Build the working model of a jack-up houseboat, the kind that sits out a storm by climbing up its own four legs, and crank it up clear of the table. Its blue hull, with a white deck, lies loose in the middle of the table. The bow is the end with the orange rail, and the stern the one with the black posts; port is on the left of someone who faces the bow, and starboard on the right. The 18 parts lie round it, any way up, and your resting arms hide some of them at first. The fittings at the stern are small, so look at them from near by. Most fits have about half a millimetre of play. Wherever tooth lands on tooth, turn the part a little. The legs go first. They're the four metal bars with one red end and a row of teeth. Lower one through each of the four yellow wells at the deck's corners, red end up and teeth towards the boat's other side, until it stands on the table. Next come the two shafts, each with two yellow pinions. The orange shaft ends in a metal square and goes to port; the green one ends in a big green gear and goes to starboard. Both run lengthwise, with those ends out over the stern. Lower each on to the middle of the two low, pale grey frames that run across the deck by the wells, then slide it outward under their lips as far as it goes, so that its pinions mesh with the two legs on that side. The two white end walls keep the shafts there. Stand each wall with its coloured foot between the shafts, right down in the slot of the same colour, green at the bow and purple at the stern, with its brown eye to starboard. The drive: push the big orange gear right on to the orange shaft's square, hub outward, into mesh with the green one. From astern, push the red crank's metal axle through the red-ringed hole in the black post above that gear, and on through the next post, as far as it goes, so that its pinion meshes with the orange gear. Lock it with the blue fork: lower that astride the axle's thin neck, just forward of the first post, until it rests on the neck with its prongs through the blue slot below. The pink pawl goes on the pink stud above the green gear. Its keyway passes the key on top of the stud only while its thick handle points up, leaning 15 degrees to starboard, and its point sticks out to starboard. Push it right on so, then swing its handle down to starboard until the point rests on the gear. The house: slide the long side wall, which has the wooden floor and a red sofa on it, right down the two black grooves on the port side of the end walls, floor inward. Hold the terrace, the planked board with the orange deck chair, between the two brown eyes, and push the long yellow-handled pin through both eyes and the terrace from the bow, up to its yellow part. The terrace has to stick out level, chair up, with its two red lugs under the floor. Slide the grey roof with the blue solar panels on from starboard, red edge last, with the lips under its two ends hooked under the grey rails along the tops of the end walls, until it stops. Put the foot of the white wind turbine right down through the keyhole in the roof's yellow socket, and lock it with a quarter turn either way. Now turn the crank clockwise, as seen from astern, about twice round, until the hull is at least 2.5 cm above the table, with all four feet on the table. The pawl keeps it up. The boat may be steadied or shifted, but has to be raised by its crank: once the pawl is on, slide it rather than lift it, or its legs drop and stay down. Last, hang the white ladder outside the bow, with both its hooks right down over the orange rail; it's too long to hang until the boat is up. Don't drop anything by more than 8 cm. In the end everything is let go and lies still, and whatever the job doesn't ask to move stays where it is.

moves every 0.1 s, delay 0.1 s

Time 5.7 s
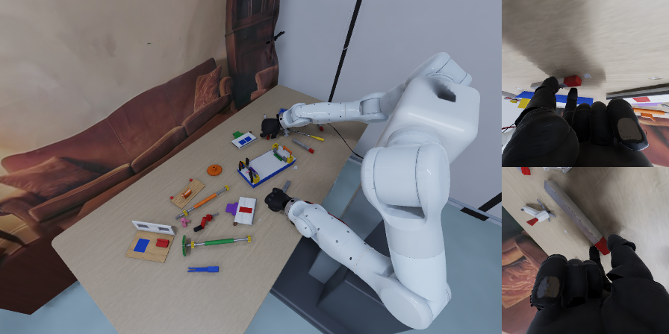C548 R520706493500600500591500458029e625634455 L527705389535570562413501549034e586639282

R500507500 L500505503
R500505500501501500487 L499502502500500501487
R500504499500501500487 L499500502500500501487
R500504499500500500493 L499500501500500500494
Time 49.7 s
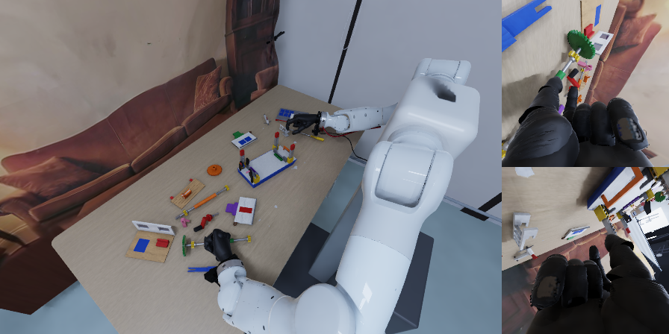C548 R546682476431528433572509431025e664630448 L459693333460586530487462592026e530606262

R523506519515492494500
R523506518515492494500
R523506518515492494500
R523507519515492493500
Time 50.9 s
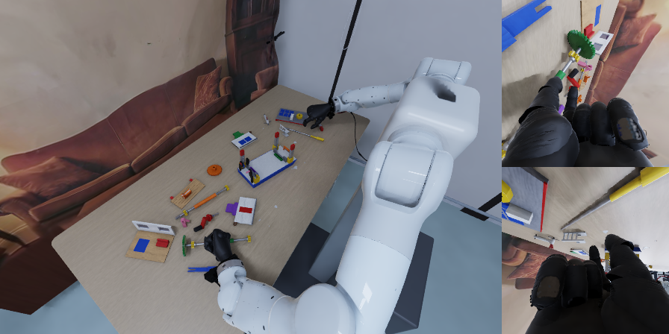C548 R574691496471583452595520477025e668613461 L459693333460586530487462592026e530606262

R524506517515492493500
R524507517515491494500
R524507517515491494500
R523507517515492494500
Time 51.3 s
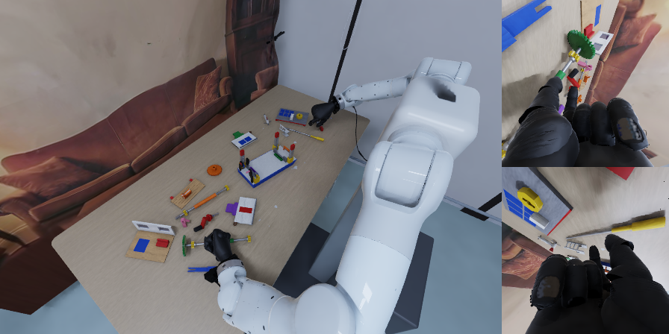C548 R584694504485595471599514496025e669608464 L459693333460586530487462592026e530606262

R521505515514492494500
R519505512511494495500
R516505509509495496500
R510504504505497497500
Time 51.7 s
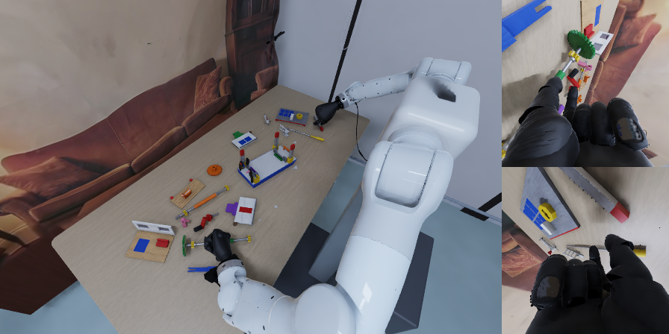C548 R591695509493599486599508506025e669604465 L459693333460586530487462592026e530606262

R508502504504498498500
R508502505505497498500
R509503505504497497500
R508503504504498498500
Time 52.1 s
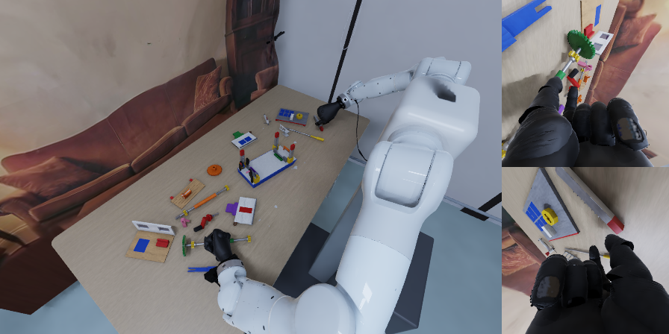C548 R594696510496600493599504511025e670603465 L459693333460586530487462592026e530606262

R507501506504498498500
R508502505504497498500
R507502505504498498500
R505501504503499499500
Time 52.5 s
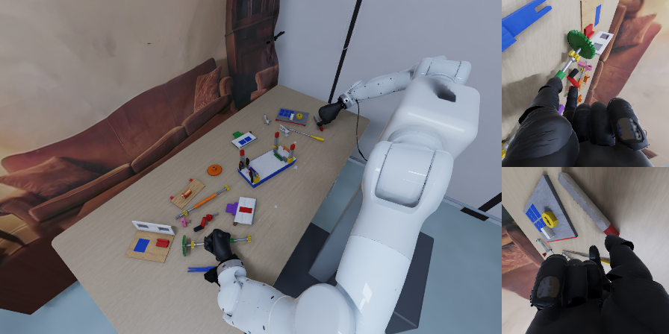C548 R596697512499600498599502515025e670602465 L459693333460586530487462592026e530606262

R503500501
R502501500
hold
hold
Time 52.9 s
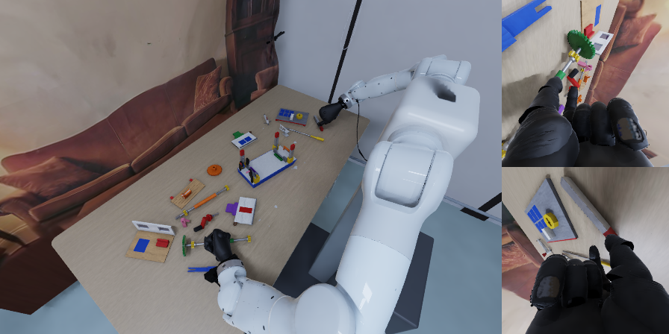C548 R597697512499600500599501516025e670602465 L459693333460586530487462592026e530606262

hold
R502508500
R502515500
R500512499
R499509500
R499509501
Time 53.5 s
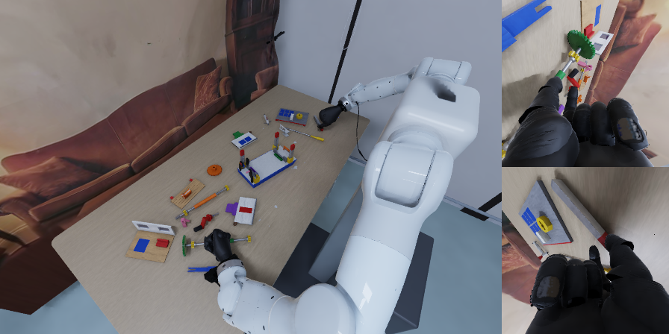C548 R598702513500600500599500516025e669605465 L459693333460586530487462592026e530606262

R499509499
R499506500
R499506501
R499507500
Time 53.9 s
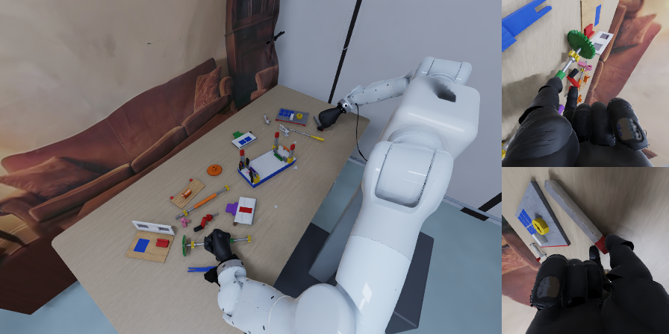C548 R598705513500600500599500515025e668608464 L459693333460586530487462592026e530606262

R499506500
R499504500499500501489
R499502500500500501489
R499502500500501501494
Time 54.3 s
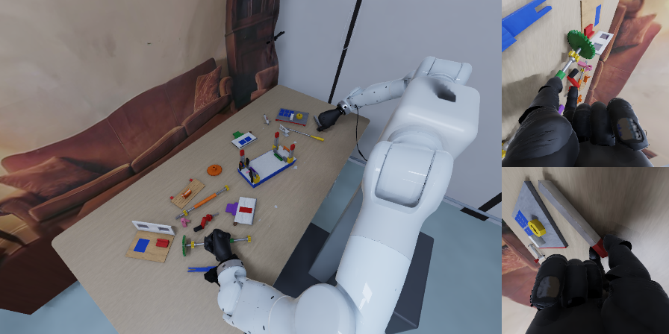C548 R598707513499600500599501516019e667610464 L459693333460586530487462592026e530606262

R499503500
R499502499500500500486
R499500500500500500487
R499500500500500500493
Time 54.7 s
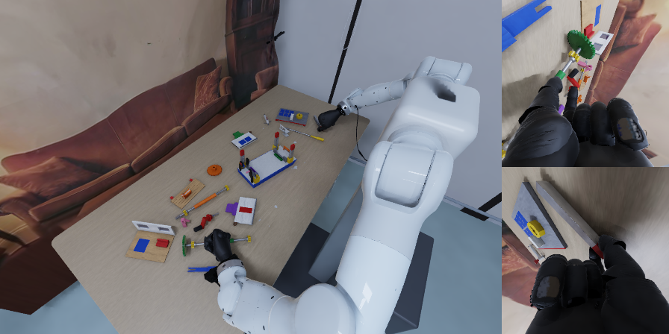C548 R598708513499600500599501515011e667610464 L459693333460586530487462592026e530606262

R499500500500500500493
R499500500500500500493
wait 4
R498484499498501501493
R496467498497502502493
R491463495492504504493
R485470488486507505493
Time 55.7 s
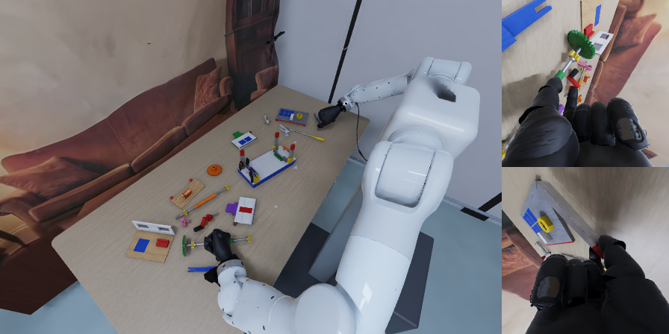C548 R596700512496600495599505512011e669606464 L459693333460586530487462592026e530606262

R479475482485508506493
R476476480485508506493
R476479477486507506493
R478482478488506505493
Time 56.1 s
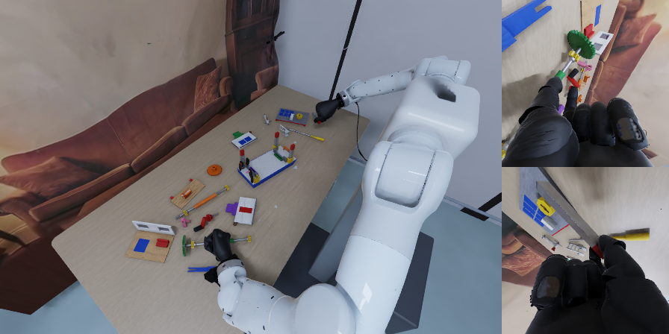C548 R587689504485595474599514497011e671601465 L459693333460586530487462592026e530606262

R483486481490504504493
R482486481490505504493
R479486479489506504493
R480486479491504504493
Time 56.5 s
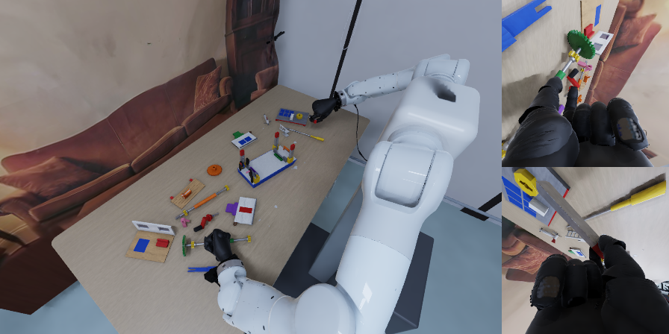C548 R577682495475588459597520484011e672600465 L459693333460586530487462592026e530606262

R480487479491505504493
R478487477489506505493
R478487477489505505493
R478487476490505504493
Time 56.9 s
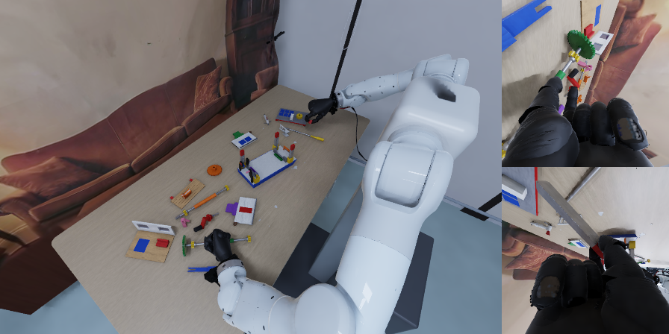C548 R569677486466579449594522473011e673601464 L459693333460586530487462592026e530606262

R477486476490505504493
R476487474489505505493
R476488474490505505493
R476487474490505505493
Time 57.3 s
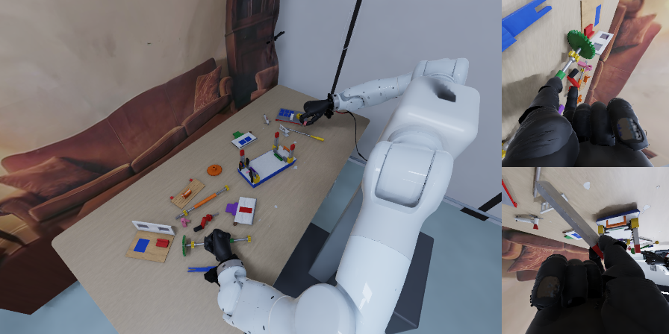C548 R559672477458569441590522462011e673604462 L459693333460586530487462592026e530606262

R476486474490506505493
R484491484494504503493
R484492482493503503493
R479490479491505504493
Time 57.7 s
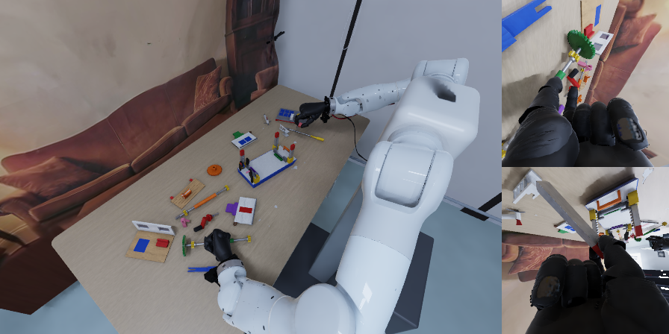C548 R552669469450559437586522453011e673610459 L459693333460586530487462592026e530606262

R476488472490504505493
R484491482493503503493
R484491483494503503493
R479490479492505504493
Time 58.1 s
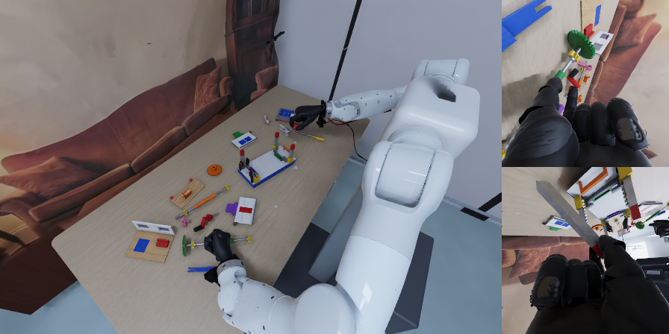C548 R545666461445551434582520447011e672615456 L459693333460586530487462592026e530606262

R475489472490505505493
R484492481493503503493
R484492482494503503493
R479491479492504504493
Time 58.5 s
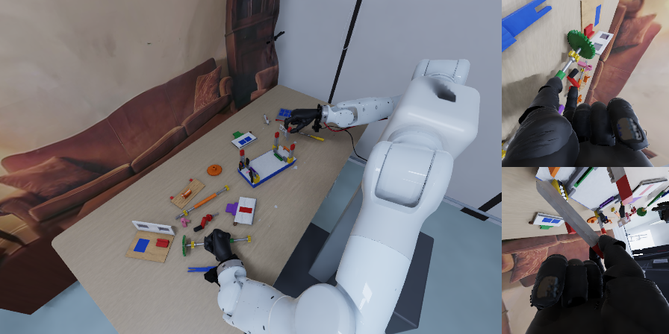C548 R537663453438541433578518439011e669623452 L459693333460586530487462592026e530606262

R476489471490504505493
R484493482494503503493
R484493481494503503493
R479492479493504503493
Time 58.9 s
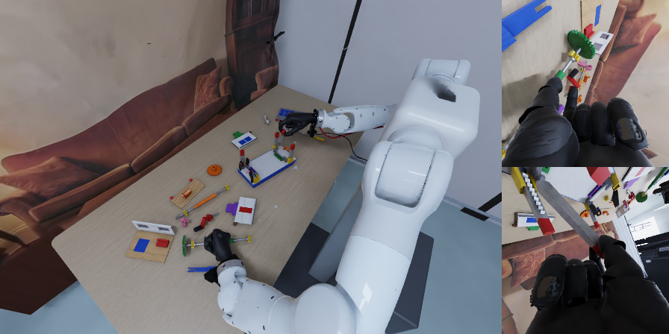C548 R528660444432530433572514432011e664632445 L459693333460586530487462592026e530606262

R476491471491504504493
R484493482494503503493
R484494481494502503493
R479493479494504503493
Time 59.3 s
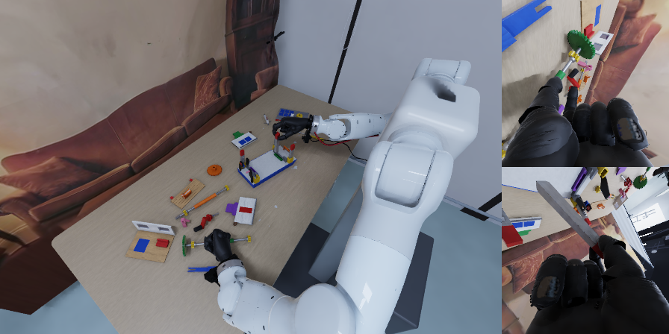C548 R521657435428520434569510428011e658639439 L459693333460586530487462592026e530606262

R476492472492504504493
R485494482494503503493
R485496482495503502493
R480497478494504502493
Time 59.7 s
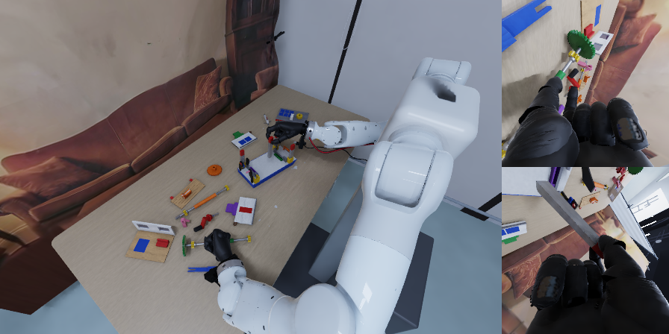C548 R514655427424512436565506424011e653644432 L459693333460586530487462592026e530606262

R476495470493503503493
R485497482496502502493
R486500483496502502493
R483504483496503502493
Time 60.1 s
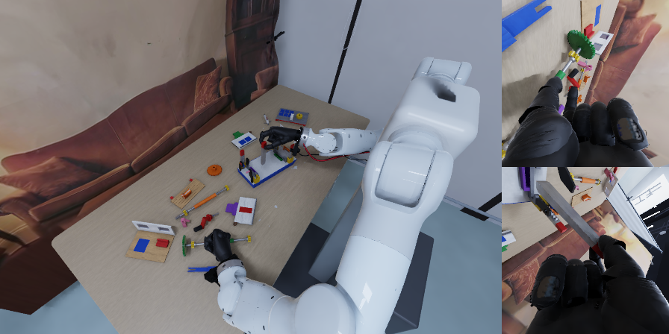C548 R506654418421505438562502421011e645648425 L459693333460586530487462592026e530606262

R483504478496502502493
R487503484497502501493
R492502490
R496506496
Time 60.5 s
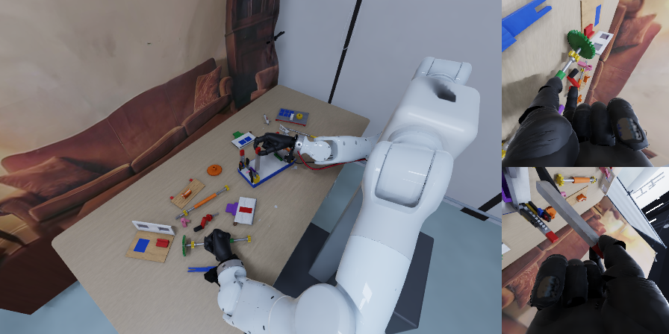C548 R500655411420501440560499420011e640650419 L459693333460586530487462592026e530606262

R498510499
R499510499
R499507499
R499506499
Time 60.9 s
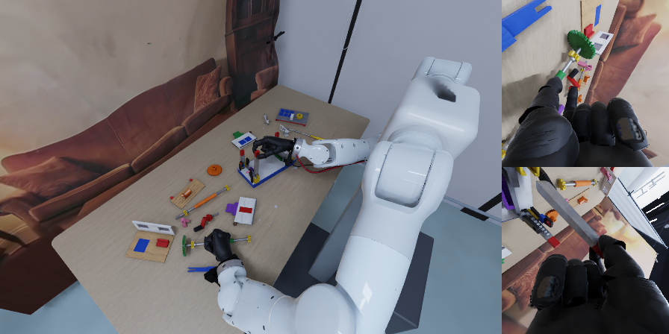C548 R499659410419501441559499419011e638650417 L459693333460586530487462592026e530606262

R499507499
R499507499
R499505499
hold
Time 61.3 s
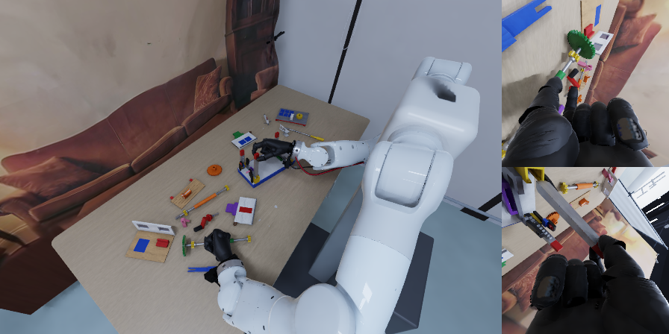C548 R499662410419501441559499419011e638651417 L459693333460586530487462592026e530606262

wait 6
R502502501499500499493
R504504501498500497493
R503505501
R501505501
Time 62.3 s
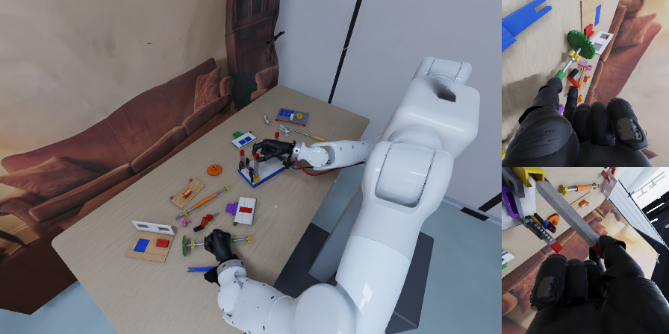C548 R499662409420501441559497420011e638651417 L459693333460586530487462592026e530606262

R500505502
R499505501
R498504501
R498502501
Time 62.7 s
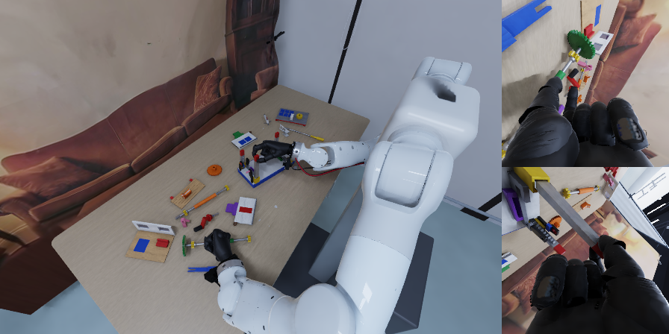C548 R499664409420502441559497420011e638651417 L459693333460586530487462592026e530606262

R499503501
R501504501
R501503501
R501503501
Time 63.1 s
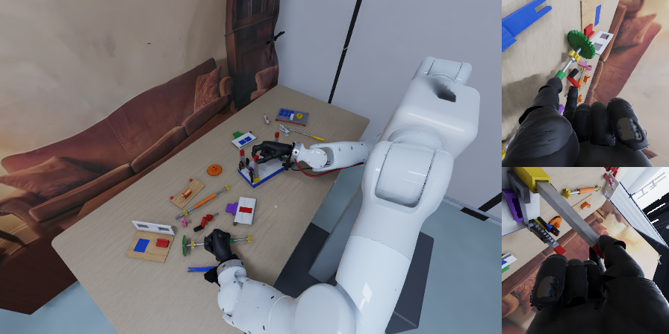C548 R499665409420501440559497420011e637651416 L459693333460586530487462592026e530606262

R501502501
R501502501
R501502501
R501502501
R501502501
hold
R502506501499501501493
R503509501
R502517500
R500518500
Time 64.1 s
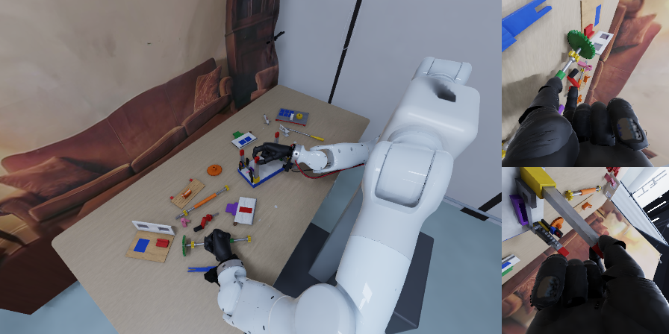C548 R500669410419500441559497419011e637651416 L459693333460586530487462592026e530606262

R500514500
R500511500
R500511500
R500512500
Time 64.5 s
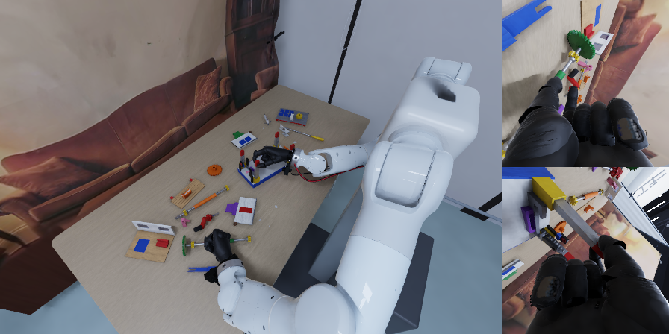C548 R500673410419499441559497419011e637651415 L459693333460586530487462592026e530606262

R500511500
R500510500
R500510500
R500510500
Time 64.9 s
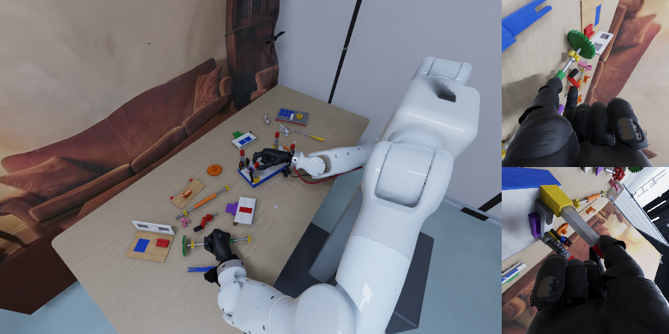C548 R500676410419499441559497419011e636651415 L459693333460586530487462592026e530606262

R500508500
R500505500500500499515
R500503500500500499515
R500502500501500500509
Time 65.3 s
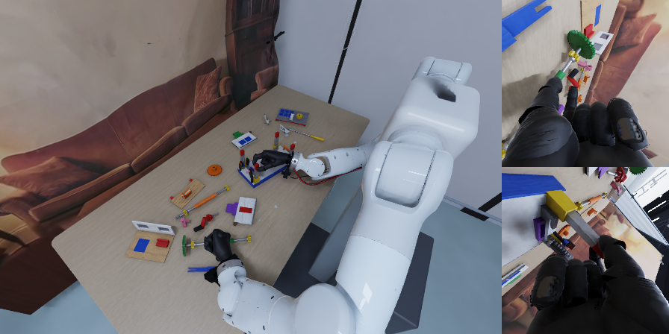C548 R500678410419500442558496419019e635651415 L459693333460586530487462592026e530606262

hold
hold
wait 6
L497507504494500499500
L495513507490500499500
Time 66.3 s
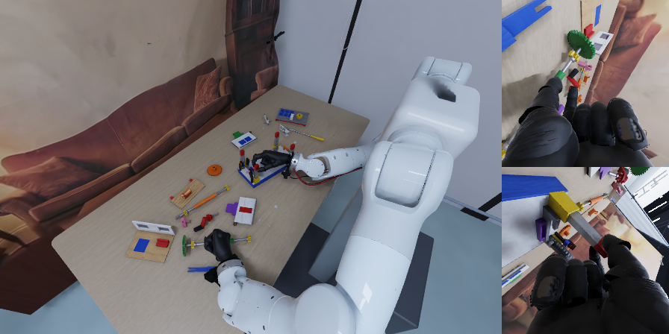C548 R500678410419500441559497419020e635651415 L459695333460588526487467593026e529606262

L495507507494501500500
L496506505497500499500
L496509503497500499500
L496508503497500500500
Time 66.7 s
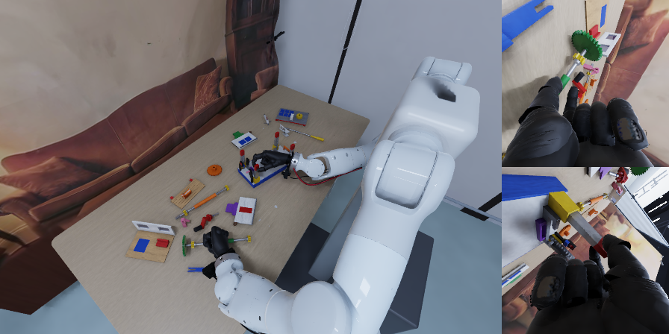C548 R500678410419500441559497419020e635651415 L457698335461590520487473595026e528608263

L497505502
L497505502
L497507501
L497507502
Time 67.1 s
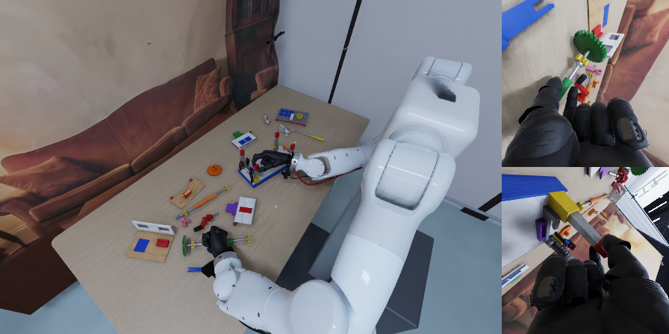C548 R500678410419500441559497419020e635651415 L456701336461590518487475596026e528610265

L497506502
L499503501500500500491
L500501500500500500491
hold
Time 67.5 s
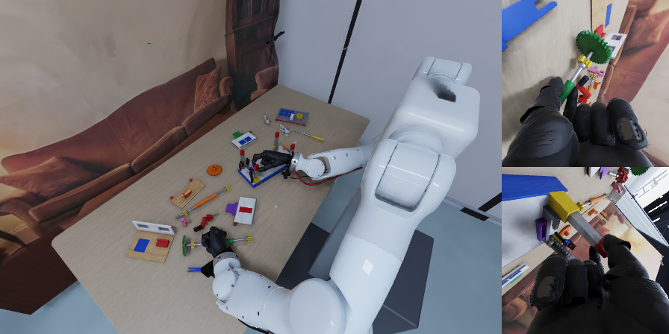C548 R500678410419500441559497419020e635651415 L455703337461590518487475596021e529612266

hold
hold
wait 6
L500500500500500500482
L500500500500500500482
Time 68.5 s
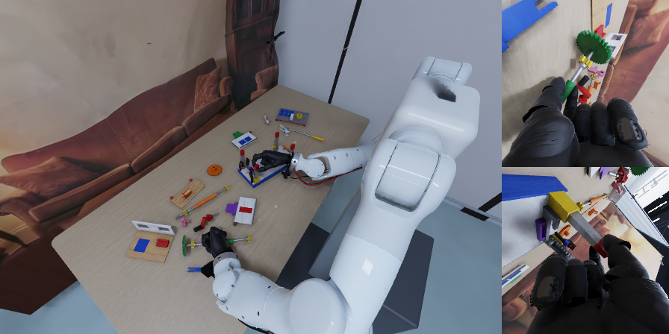C548 R500678410419500441559497419020e635651415 L455703337461590518487475596016e529612266

L500499500500500500490
L500499500500500500490
L500500500500500500490
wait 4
R511500507 L501485502
R521500515 L502470504
R518503514 L501475504
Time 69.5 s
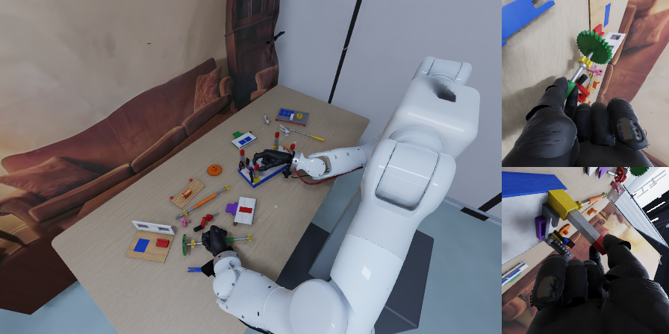C548 R503678412419500441559498419020e638650417 L455697337461590518486475596013e528608264

R510487521502500494540 L509475517500498499490
R506470531505499489540 L515467530500495498490
R501458542508499488540 L520460542501497499490
R497456541508498486530 L522464544501496499490
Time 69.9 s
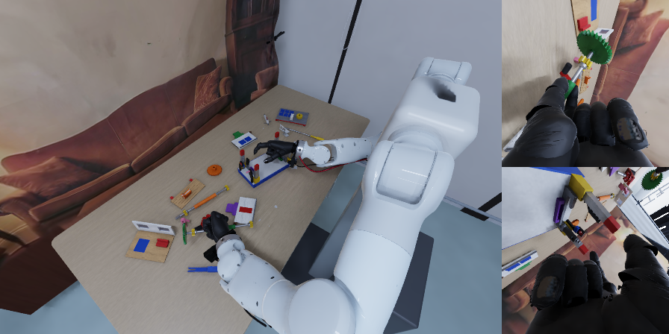C548 R506671423421516441559493420072e643648425 L459685347461591515480476595013e526598261

R496465537507498488514 L521473539501496499490
R496476532507498491500 L518479535502497499490
R498486529506499490500 L515482532501497499490
R498490519504499494500 L510487522
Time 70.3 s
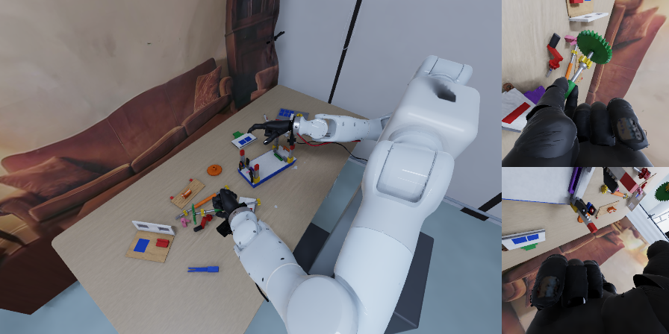C548 R505661436428535441560490421086e640645438 L467676361462592512474477594013e525597261

R497491520504499494500 L509487523502498500490
R499497524505499490500 L511487527501496500490
R497494531507499490500 L516484535502497499490
R498496520505499494500 L510489522
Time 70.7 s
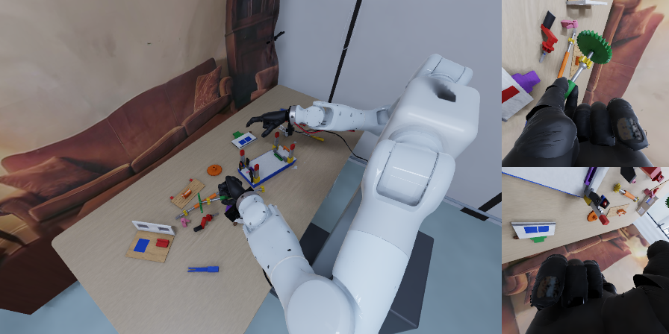C548 R504659444433545442560488421086e636642445 L470672369462592511470476592013e526602263

R498499520504500494500 L510491522501498499490
R500504524505499490500 L512491527500496499490
R498501531507499489500 L517488536502496499490
R498500520504500493500 L510492523
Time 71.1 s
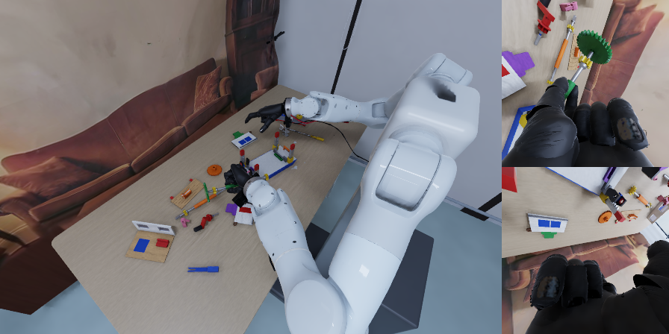C548 R503659454441559445560487421086e631637452 L475669381462592509464476590013e527613268

R498504519504500493500 L511494524501498499490
R499510524505499490500 L512495528500496500490
R498508531506499489500 L518493536502496499491
R499504521504499493500 L512495523
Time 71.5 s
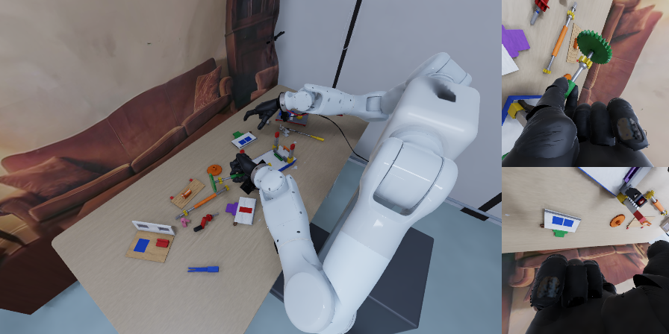C548 R502662463450569448559484421086e626632457 L480667391463592508459476588013e529624277

R499507520504499493500 L511496524501498499491
R500514524505499490500 L512498528500496500491
R498515530506500489500 L518498536501497499491
R498509518504500493500 L511500523
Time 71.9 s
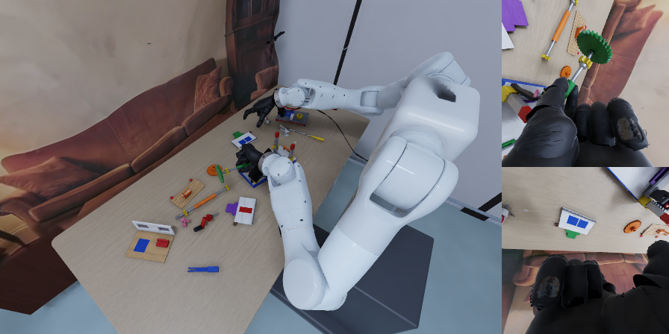C548 R502665471458577452559483421086e621629460 L485666401463593507456476586013e530633286

R498512517503499493500 L510501523501498499491
R498520522504498490500 L511504527500495499491
R499523528506500488500 L518504535501496498491
R500514518504500493500 L511502522
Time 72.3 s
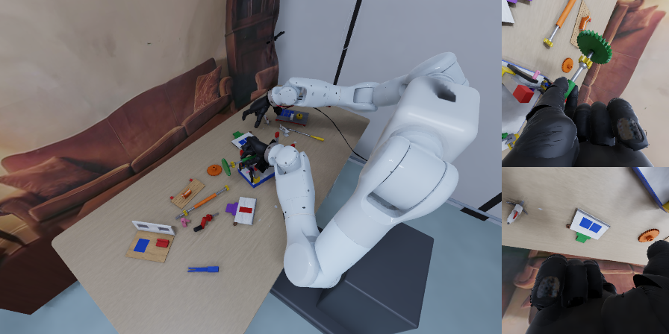C548 R501672480469585457558481421086e614625461 L489667411464593506451476584013e533640299

R499517515503500494500 L509506520500498500491
R499525519503499492500 L510511525500496500491
R499530521504499491500 L517514532500496498491
R500519515503500495500 L510509520
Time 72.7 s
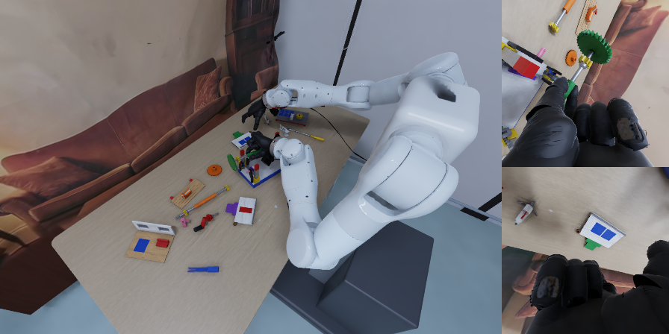C548 R500680487479590461557479421086e607623460 L494670421465593504447476581013e536644310

R499519513502500495500 L510511517500498500491
R498523516503500494500 L511515516
R500523515503500493500 L516516517500499499491
R501519513503500494500 L511512513
